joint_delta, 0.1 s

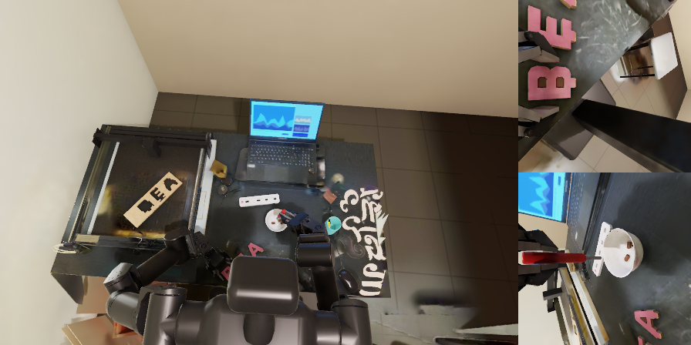R joints 6 -9 14 -135 -158 -71 -50, 398 -84 196, 52 58 -62, -69 72 11, 16. L joints -8 48 -52 -89 -12 -24 -68, 170 141 17, -46 -53 -71, -76 65 0, 62. Camera 55 17 1363, 41 1 -91, 8 -100 2

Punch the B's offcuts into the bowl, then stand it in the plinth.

R500500500500500500500484 L498497500505498497502502
